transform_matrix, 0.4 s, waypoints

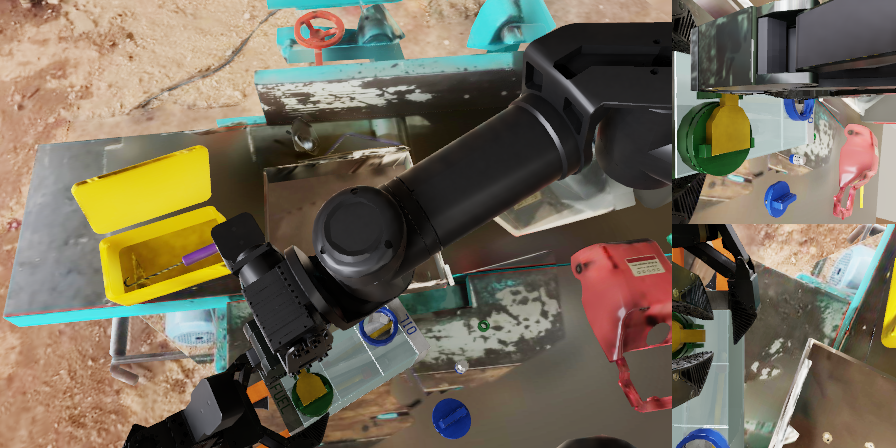R 337 4 89, 3 0 -100, 3 -100 0, 31. L 312 -13 34, 2 -87 -50, -100 -2 -1, 86. Camera 173 34 757, 42 -23 -88, -48 -88 0
right matrix: 0.999 0.029 0.034 0.337 0.029 -1.000 0.000 0.004 0.033 0.001 -0.999 0.089; gripper: 0.031
left matrix: 0.004 -1.000 0.023 0.312 -0.498 -0.022 -0.867 -0.013 0.867 -0.008 -0.498 0.034; gripper: 0.086

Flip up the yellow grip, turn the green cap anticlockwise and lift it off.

right matrix: 0.999 0.037 0.033 0.336 0.037 -0.999 -0.001 0.005 0.033 0.002 -0.999 0.088; gripper: 0.000
left matrix: 0.006 -1.000 0.015 0.306 -0.498 -0.016 -0.867 -0.015 0.867 -0.002 -0.498 0.030; gripper: 0.045
